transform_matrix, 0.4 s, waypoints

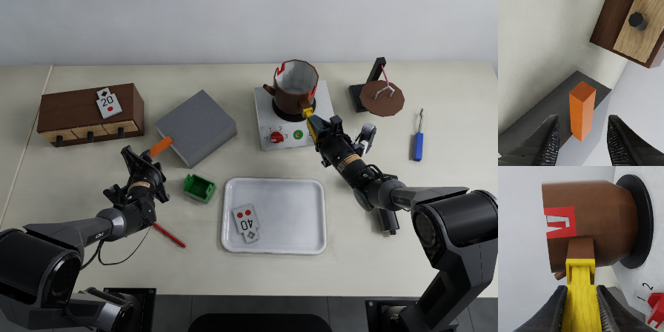R 440 -119 143, 85 50 -18, -18 -4 -98, 22. L 349 287 95, 81 17 -56, 45 43 78, 37. Camera 0 -1 855, 41 5 -91, 5 -100 -3
right matrix: 0.496 -0.184 0.849 0.440 -0.866 -0.039 0.498 -0.119 -0.058 -0.982 -0.179 0.143; gripper: 0.022
left matrix: -0.370 0.448 0.814 0.349 0.887 0.431 0.166 0.287 -0.276 0.783 -0.557 0.095; gripper: 0.037

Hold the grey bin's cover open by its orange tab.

right matrix: 0.489 -0.188 0.852 0.430 -0.870 -0.038 0.491 -0.121 -0.060 -0.981 -0.182 0.144; gripper: 0.000
left matrix: -0.370 0.448 0.814 0.349 0.887 0.431 0.166 0.286 -0.276 0.783 -0.557 0.094; gripper: 0.038
